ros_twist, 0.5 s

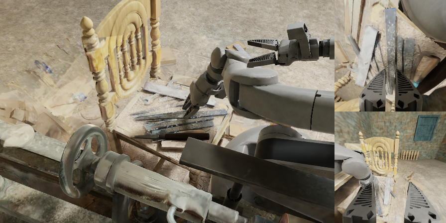R 338 -274 287, 93 -3 -36, -3 -100 1, 119. L 513 -136 35, 37 1 -93, -40 91 -14, 33. Camera 316 634 981, 22 -60 -77, -94 -34 0

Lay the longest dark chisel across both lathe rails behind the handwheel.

right_twist: {linear: {x: 0.000, y: 0.000, z: 0.000}, angular: {x: 0.00, y: 0.00, z: 0.00}}
right_gripper: {position: 0.119}
left_twist: {linear: {x: 0.001, y: -0.002, z: -0.010}, angular: {x: 0.00, y: 0.00, z: 0.00}}
left_gripper: {position: 0.034}
